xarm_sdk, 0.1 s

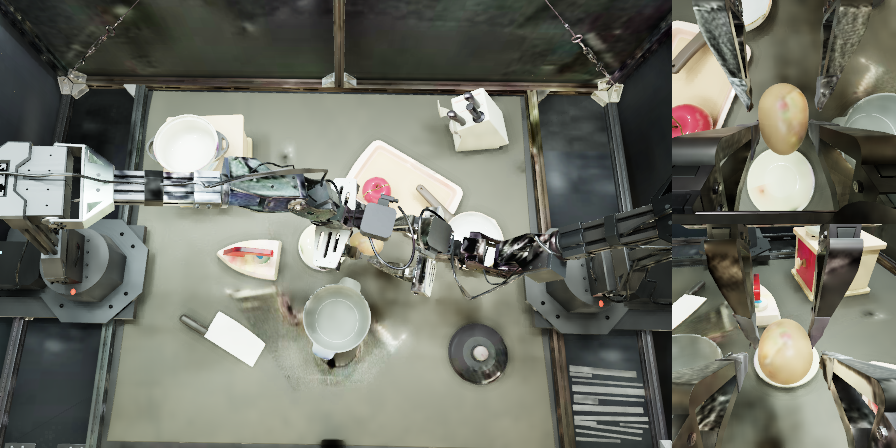R 35 -74 126, 19 92 -33, 98 -20 1, 53. L 41 -46 130, -10 -49 -86, -98 21 0, 39. Camera -186 -8 1001, 28 1 -96, 2 -100 0
right.set_servo_cartesian([35.0, -74.5, 126.5, 177.9, -70.6, 80.3])
right.set_gripper_position(830)
left.set_servo_cartesian([41.3, -46.2, 129.6, 180.0, -30.2, -101.9])
left.set_gripper_position(606)

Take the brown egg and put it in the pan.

right.set_servo_cartesian([37.6, -70.3, 125.7, 180.2, -70.9, 77.8])
right.set_gripper_position(837)
left.set_servo_cartesian([41.3, -46.1, 129.5, 180.0, -30.2, -101.9])
left.set_gripper_position(490)
